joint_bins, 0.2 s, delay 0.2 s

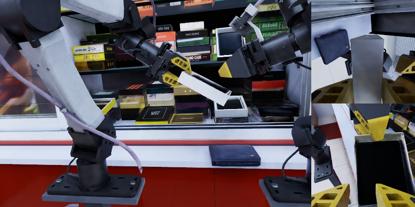R joints 16 21 36 -48 -49 -25, 110 -69 212, 33 87 -36, 93 -36 -2, 28. L joints -20 66 58 -60 52 -25, 173 28 200, -4 -82 -57, -8 -57 82, 28. Camera -409 8 257, 96 17 -21, 15 -99 -8

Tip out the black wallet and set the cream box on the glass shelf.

128 131 139 129 152 145 76 116 118 128 117 95 118 70
